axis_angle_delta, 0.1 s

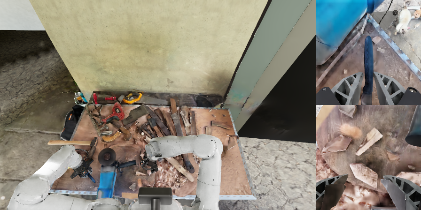R 306 47 80, -12 18 -98, 83 56 0, 62. L 252 444 76, -14 -16 -98, -75 66 0, 17. Camera -56 -7 1174, 64 0 -77, 2 -100 1

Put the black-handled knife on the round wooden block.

right rotation: -0.08 0.38 0.92 0.1; gripper: 6.3
left position: 0.0 0.1 1.5; rotation: 0.85 0.18 -0.50 0.4; gripper: 1.0
